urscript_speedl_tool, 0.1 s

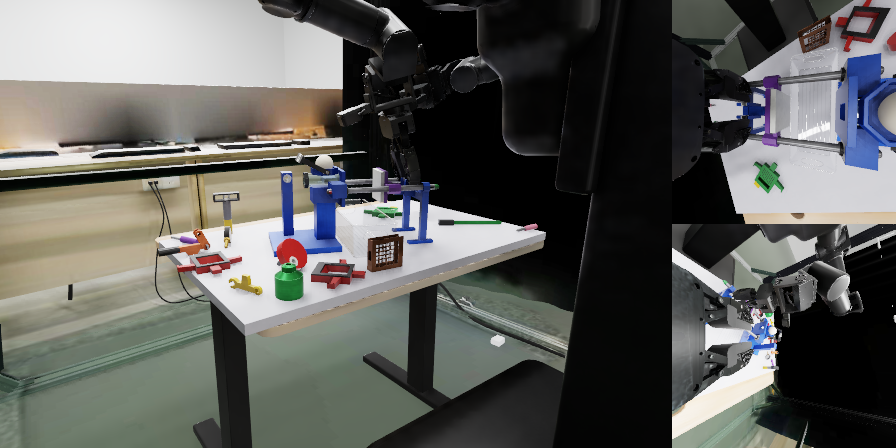R 136 24 1186, -65 32 -68, -68 13 72, 22. L 171 175 1022, 25 97 6, -23 0 97, 32. Camera 313, 0 26 96, 100 0 0

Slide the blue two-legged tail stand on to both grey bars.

speedl(in_tool([0.000, 0.000, 0.000, 0.00, 0.00, 0.00]), a=5) # right
rq_move(184) # right
speedl(in_tool([-0.002, -0.006, -0.003, 0.00, 0.00, 0.00]), a=5) # left
rq_move(110) # left
